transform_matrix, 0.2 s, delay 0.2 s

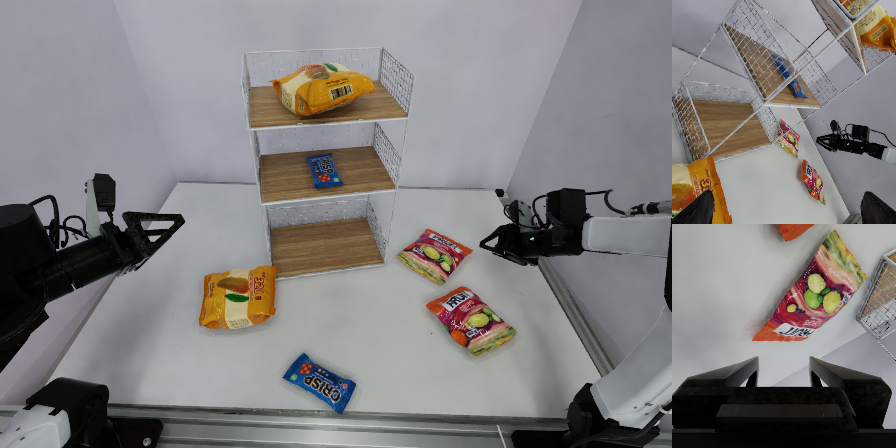R 406 -365 97, 57 44 -70, -4 86 51, 45. L 223 278 306, 76 -63 -13, -37 -60 71, 84. Camera -165 7 668, 75 1 -66, 2 -100 1
right matrix: -0.820 -0.035 0.571 0.406 0.267 0.859 0.437 -0.365 -0.506 0.511 -0.695 0.097; gripper: 0.045
left matrix: 0.528 -0.371 0.764 0.223 0.492 -0.601 -0.631 0.278 0.693 0.709 -0.135 0.306; gripper: 0.084

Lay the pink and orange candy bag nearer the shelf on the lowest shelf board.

right matrix: -0.790 0.174 0.587 0.446 0.599 0.419 0.682 -0.374 -0.127 0.891 -0.436 0.054
left matrix: 0.527 -0.369 0.765 0.224 0.492 -0.602 -0.629 0.278 0.693 0.709 -0.136 0.306; gripper: 0.085
